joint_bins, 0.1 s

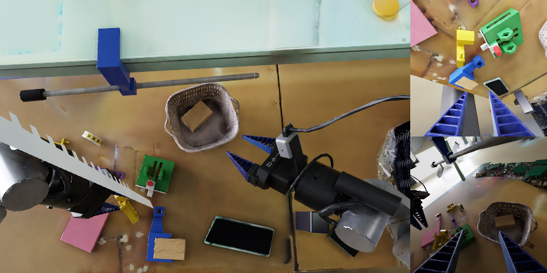R joints -20 -68 28 -127 -77 22 -84, 398 -72 252, 54 77 -33, 69 -63 -35, 59. L joints -28 63 -13 -116 91 96 1, 277 203 177, -11 -36 -93, 73 -66 17, 36. Camera 253 2 924, 24 0 -97, 0 -100 0

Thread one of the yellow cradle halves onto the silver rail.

128 128 128 128 128 128 128 148 120 128 111 141 129 127 139 88
